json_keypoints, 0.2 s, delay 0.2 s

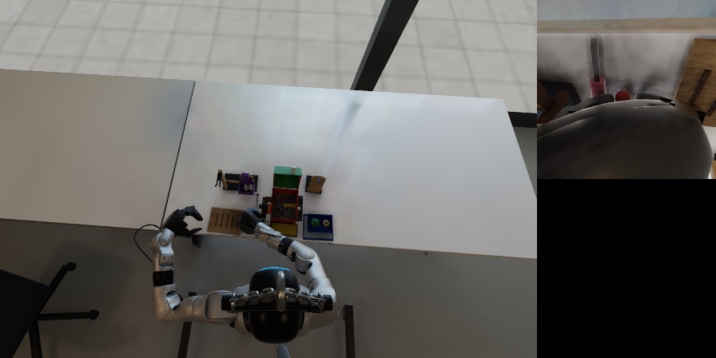R 327 80 13, 37 -21 -91, 11 98 -18, 24, tips -29 66 134, -28 94 125, -56 38 53. L 258 264 183, 3 -87 -50, 100 4 -1, 24, tips 29 66 128, 30 97 124, 58 42 50. Camera 26 15 1137, 40 1 -92, 3 -100 0
{"right": {"points": [282.8, 104.8, 122.2, 324.5, 58.5, 17.3, 329.5, 101.7, 9.5], "thumb": [-29.5, 65.6, 133.8], "index": [-27.9, 93.6, 125.3], "middle": [-56.1, 38.5, 53.0]}, "left": {"points": [254.4, 368.6, 242.6, 280.3, 265.4, 182.9, 235.9, 263.5, 183.4], "thumb": [28.9, 66.2, 127.6], "index": [29.7, 97.5, 124.2], "middle": [58.3, 42.5, 50.4]}}

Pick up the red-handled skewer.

{"right": {"points": [282.3, 105.5, 118.9, 325.7, 70.5, 12.2, 327.8, 90.0, 8.5], "thumb": [-29.0, 70.5, 132.6], "index": [-27.1, 90.9, 124.5]}, "left": {"points": [254.5, 368.6, 242.7, 283.5, 265.5, 183.0, 232.9, 263.3, 183.5], "thumb": [28.8, 67.0, 127.5], "index": [29.5, 96.8, 124.0]}}
